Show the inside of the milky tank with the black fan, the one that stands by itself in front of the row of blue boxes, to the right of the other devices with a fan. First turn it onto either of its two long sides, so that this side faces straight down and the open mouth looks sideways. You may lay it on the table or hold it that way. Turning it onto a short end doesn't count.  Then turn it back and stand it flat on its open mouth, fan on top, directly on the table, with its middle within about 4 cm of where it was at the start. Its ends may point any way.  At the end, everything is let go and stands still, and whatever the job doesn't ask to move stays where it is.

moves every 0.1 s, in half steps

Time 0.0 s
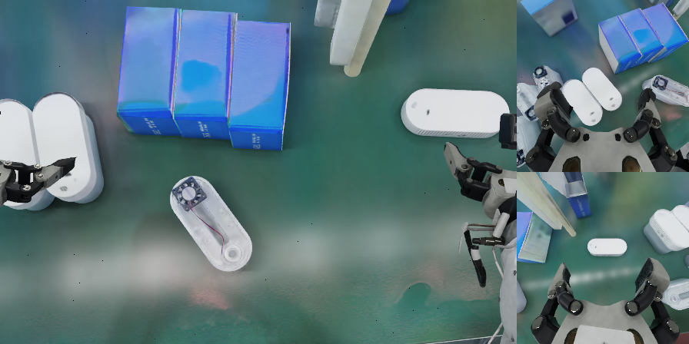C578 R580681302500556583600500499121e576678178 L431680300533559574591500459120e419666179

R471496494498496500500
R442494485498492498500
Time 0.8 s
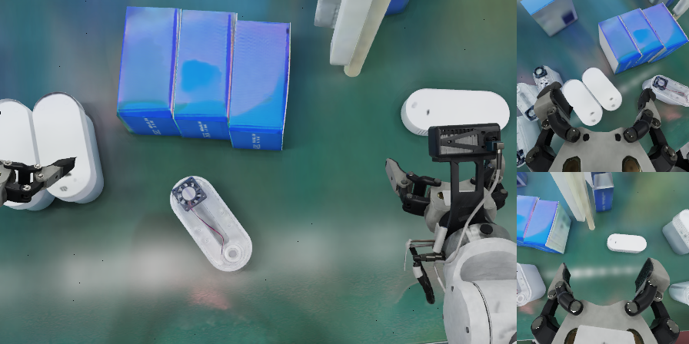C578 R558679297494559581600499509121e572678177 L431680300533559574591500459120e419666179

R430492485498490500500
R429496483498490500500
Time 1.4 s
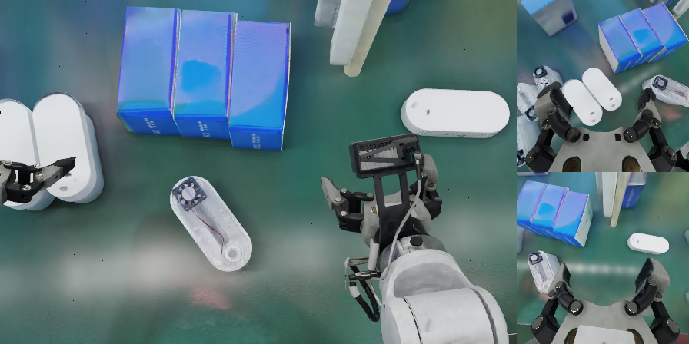C578 R537679292486562577598498520121e567679178 L431680300533559574591500459120e419666179

R427500483496488499500
R430500485498488500500
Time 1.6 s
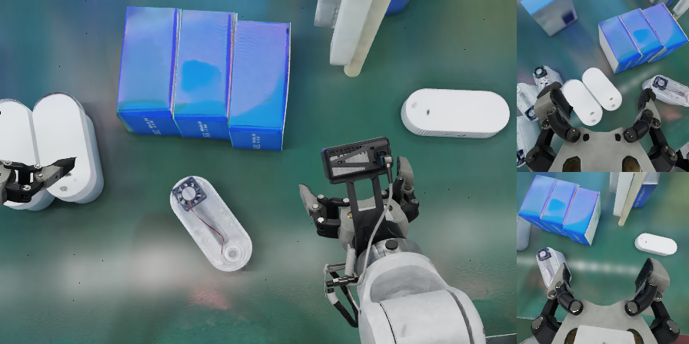C578 R530679290483563576597498524121e565679179 L431680300533559574591500459120e419666179

R428504485496488500500
R432506484496488499500
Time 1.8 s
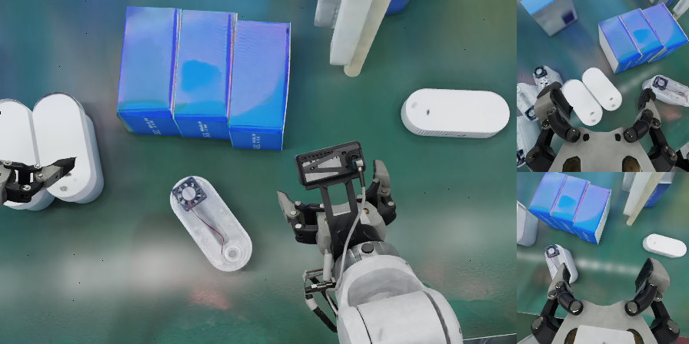C578 R523680288480564574596498528121e563679180 L431680300533559574591500459120e419666179

R430508485496486499500
R428512485496486499500
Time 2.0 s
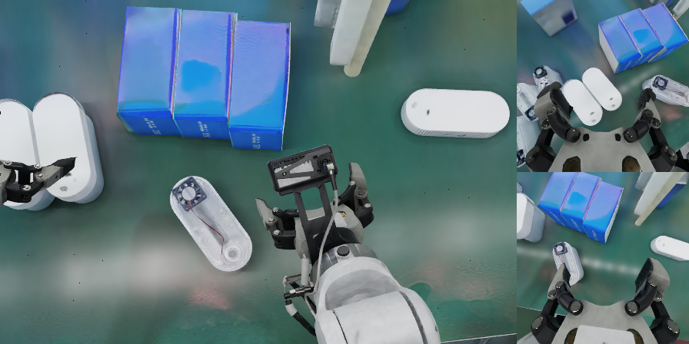C578 R516681287477565572595498532121e561680181 L431680300533559574591500459120e419666179

R430512485496486499500
R432516484496484499500
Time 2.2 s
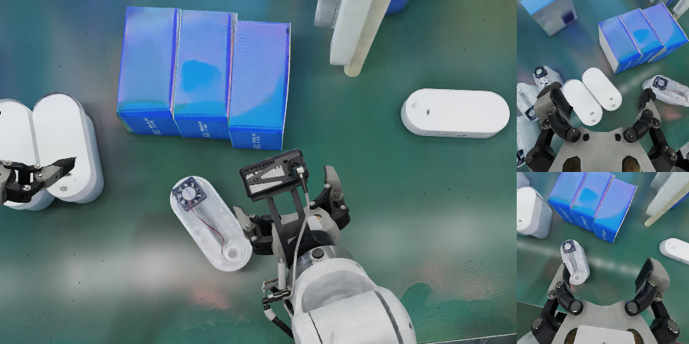C578 R509683285473567570593498537121e559680182 L431680300533559574591500459120e419666179

R432520484496484499500
R436520486496484499500e470498500
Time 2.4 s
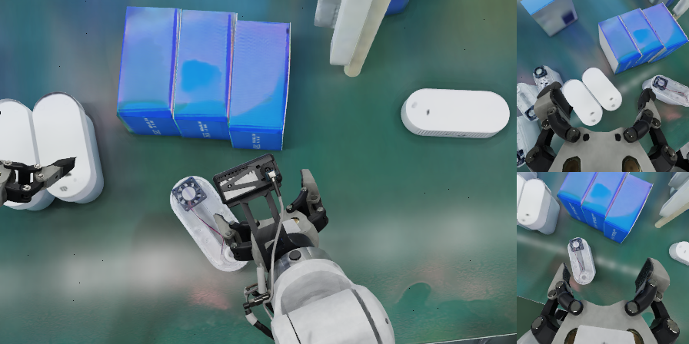C578 R502685284470568567590498543121e557679183 L431680300533559574591500459120e419666179

R438526486494482499500e470498500
R442534485494482499500
